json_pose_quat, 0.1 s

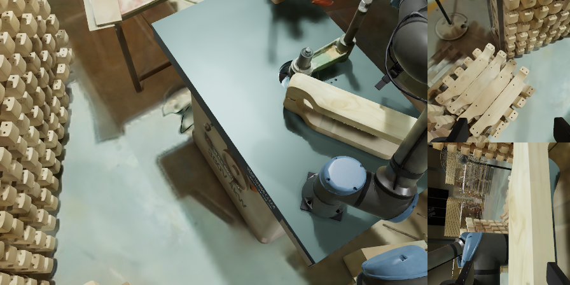R -64 -639 210, 50 82 -29, -3 -32 -95, 76. L 373 357 435, 51 3 -86, 0 -100 -3, 87. Camera 241 174 1240, 13 -40 -91, -95 -31 0
{"right": {"position": [-0.064, -0.639, 0.210], "rotation": [0.561, -0.786, 0.164, -0.201], "gripper": 0.076}, "left": {"position": [0.373, 0.357, 0.435], "rotation": [0.017, -0.964, 0.003, -0.264], "gripper": 0.087}}

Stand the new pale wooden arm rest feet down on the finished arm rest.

{"right": {"position": [-0.064, -0.639, 0.216], "rotation": [0.554, -0.791, 0.163, -0.202], "gripper": 0.077}}
